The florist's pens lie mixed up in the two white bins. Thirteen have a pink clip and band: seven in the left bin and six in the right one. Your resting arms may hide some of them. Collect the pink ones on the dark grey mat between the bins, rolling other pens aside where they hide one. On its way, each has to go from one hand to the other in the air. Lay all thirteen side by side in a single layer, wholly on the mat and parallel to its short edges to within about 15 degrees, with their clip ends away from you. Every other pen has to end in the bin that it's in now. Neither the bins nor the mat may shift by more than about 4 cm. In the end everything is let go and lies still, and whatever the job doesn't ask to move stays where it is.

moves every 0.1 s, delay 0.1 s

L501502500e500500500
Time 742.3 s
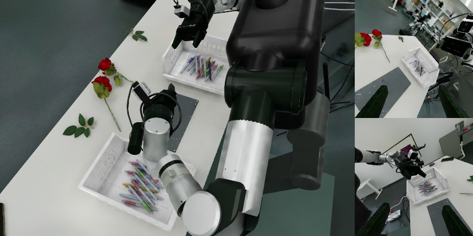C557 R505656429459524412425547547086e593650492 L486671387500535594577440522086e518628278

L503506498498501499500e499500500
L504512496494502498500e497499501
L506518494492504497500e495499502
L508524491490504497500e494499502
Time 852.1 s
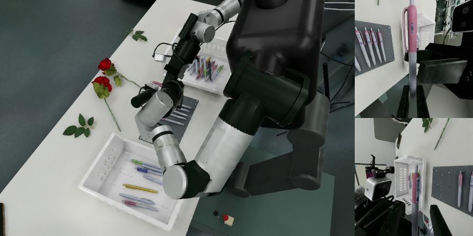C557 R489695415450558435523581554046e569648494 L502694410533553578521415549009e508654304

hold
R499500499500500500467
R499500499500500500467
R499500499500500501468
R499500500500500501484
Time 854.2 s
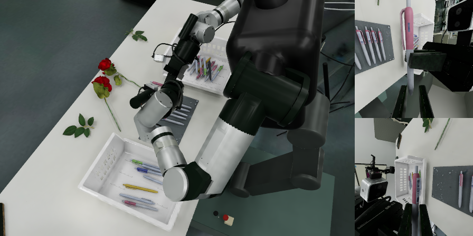C557 R488695415450558435523581554010e569648494 L502692409534553578520415549018e508653303

L498499496
L497499497
L497499497
L498499498
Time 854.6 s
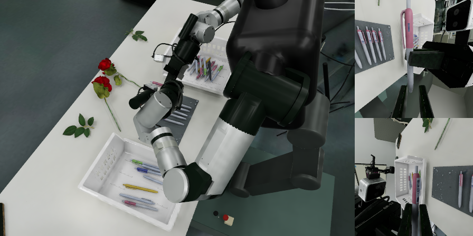C557 R488695415450558435523581554010e569648494 L502691408534553578520415549018e508653302

L498500498
L498500499
L498500499
L498501499
L498500499
hold
L495509495497499501500e500499499
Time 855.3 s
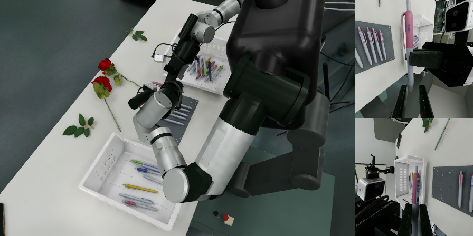C557 R488695415450558435523581554010e569648494 L501691407533553578521415549018e508652301

L482534482489497504500e498498499
L467564461479494506500e496495498
L456583438471493509500e494493497
L451590414465493511500e493492497
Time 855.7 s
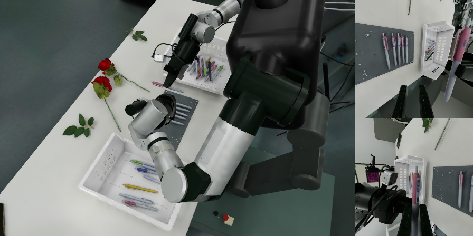C557 R488695415450558435523581554010e569648494 L491710395524571566523430567018e507651301

L450583394462493511500e493491496
L454567384462494510500e494492496
L460547388466495509500e495493497
L471528408473497507500e496494498
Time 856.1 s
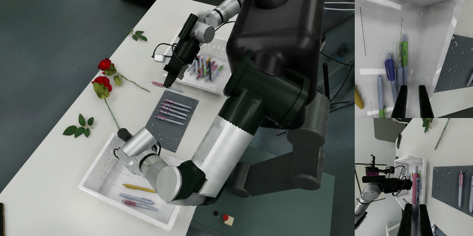C557 R488695415450558435523581554010e569648494 L471742351506598520523479595018e504648299

L483513442483499504500e497496498
L494504479494499502500e498498500
L499501497
hold
